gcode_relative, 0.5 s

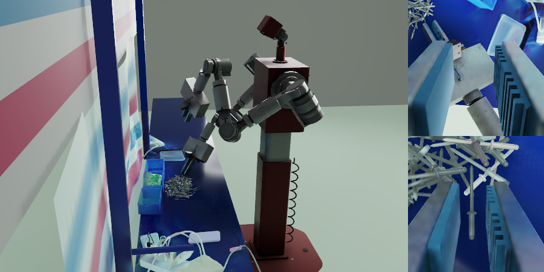R 431 -9 32, 52 39 -76, 59 -81 0, 13. L 428 107 345, 26 -52 -81, 37 -73 58, 20. Camera 518 1777 866, -9 -93 -34, -100 10 0

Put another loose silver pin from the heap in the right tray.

T1 G91 G1 X2.3 Y-1.8 Z-5.9 A0.0 B0.0 C0.0 S11.4
T2 G91 G1 X0.0 Y0.0 Z0.0 A0.0 B0.0 C0.0 S19.8
